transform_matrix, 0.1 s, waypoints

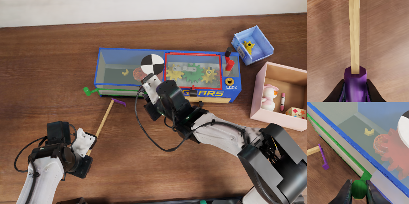R 366 38 109, 61 52 -59, 65 -76 0, 16. L 159 261 38, 7 -5 -100, -39 -92 2, 20. Camera 28 23 885, 37 -1 -93, -5 -100 -1
right matrix: 0.452 0.647 0.614 0.366 0.382 -0.762 0.523 0.038 0.806 -0.002 -0.592 0.109; gripper: 0.016
left matrix: 0.917 -0.393 0.066 0.159 -0.391 -0.919 -0.046 0.261 0.079 0.017 -0.997 0.038; gripper: 0.020

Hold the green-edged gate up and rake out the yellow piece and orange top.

right matrix: 0.445 0.638 0.629 0.365 0.367 -0.770 0.522 0.037 0.817 -0.001 -0.577 0.125; gripper: 0.011
left matrix: 0.913 -0.404 0.061 0.160 -0.402 -0.915 -0.044 0.261 0.073 0.015 -0.997 0.039; gripper: 0.008
